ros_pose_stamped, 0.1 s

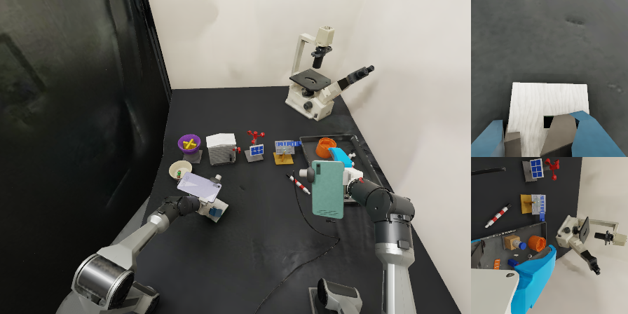R 350 -316 271, 78 0 -62, 62 -2 78, 113. L 348 85 26, 50 -34 -80, -52 -85 4, 85. Camera -112 -6 858, 66 1 -75, 1 -100 -1
right_pose: {position: {x: 0.3498, y: -0.3157, z: 0.2710}, orientation: {x: 0.644, y: 0.629, z: 0.310, w: 0.306}}
right_gripper: {position: 0.1131}
left_pose: {position: {x: 0.3479, y: 0.0851, z: 0.0265}, orientation: {x: 0.914, y: -0.253, z: 0.300, w: 0.102}}
left_gripper: {position: 0.0848}

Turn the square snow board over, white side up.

right_pose: {position: {x: 0.3468, y: -0.3172, z: 0.2614}, orientation: {x: 0.646, y: 0.634, z: 0.300, w: 0.300}}
right_gripper: {position: 0.1142}
left_pose: {position: {x: 0.3514, y: 0.0860, z: 0.0193}, orientation: {x: 0.911, y: -0.259, z: 0.305, w: 0.096}}
left_gripper: {position: 0.0744}
